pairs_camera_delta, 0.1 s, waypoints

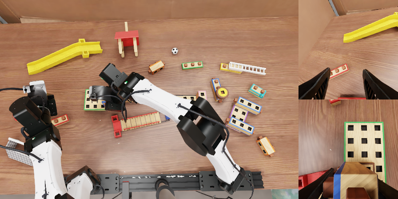R -163 17 841, -50 30 81, -2 -94 33, 43. L -400 -9 752, -45 -51 73, 89 -17 43, 53. Camera 872, -1 -34 -94

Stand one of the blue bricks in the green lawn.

R: position x=+0 y=+1 z=+4 rotation rx=-0.2 ry=+0.2 rz=+0.0 grip=-43 | L: position x=+0 y=+0 z=+0 rotation rx=+0.2 ry=+0.1 rz=-0.3
